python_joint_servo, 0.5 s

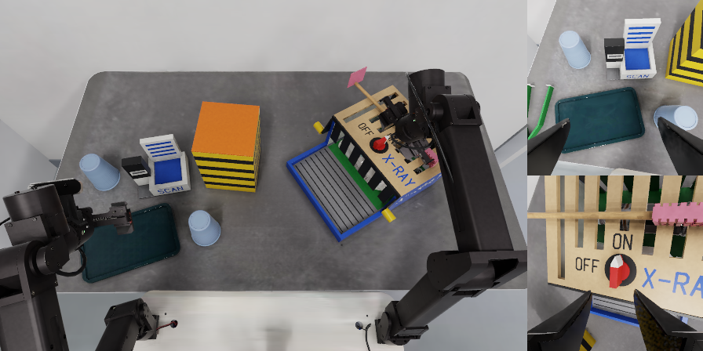R joints 4 102 111 -73 0 59, 419 -287 249, 40 2 -92, -76 -55 -35, 43. L joints 16 51 74 -76 5 5, 202 340 283, 57 9 -82, 16 -99 1, 89. Camera 2 8 893, 43 1 -90, 2 -100 0
right.servo_j([0.062, 1.778, 1.946, -1.279, 0.004, 1.022])
right.gripper.move(0.043)
left.servo_j([0.274, 0.885, 1.300, -1.329, 0.085, 0.091])
left.gripper.move(0.089)

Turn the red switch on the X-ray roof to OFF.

right.servo_j([0.061, 1.857, 1.927, -1.243, 0.008, 1.039])
right.gripper.move(0.042)
left.servo_j([-0.242, 0.741, 1.045, -1.180, -0.263, -0.326])
